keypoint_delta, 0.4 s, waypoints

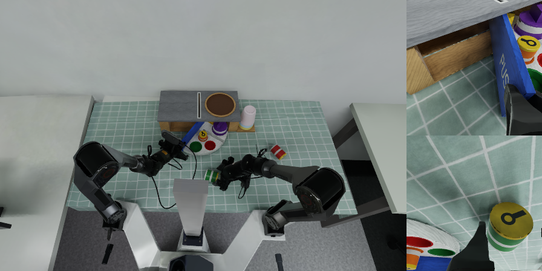R 78 866 326, -48 87 14, -29 -1 -96, 63. L -80 842 471, 47 53 71, 84 0 -55, 8. Camera 914, 1 85 52, 100 -2 0

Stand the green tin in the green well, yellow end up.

R488522504501499507497501498 L500500500496500503505500496
